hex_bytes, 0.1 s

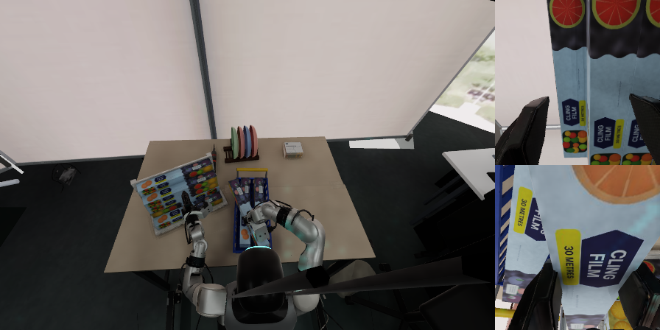R 27 855 384, -13 94 32, -91 1 -40, 37. L -249 826 470, -40 3 92, -1 100 -3, 61. Camera 1020, 1 79 62, 100 -2 0

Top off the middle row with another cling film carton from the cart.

7F48368087BE7F4783AD986281B76F7F98E48033D5
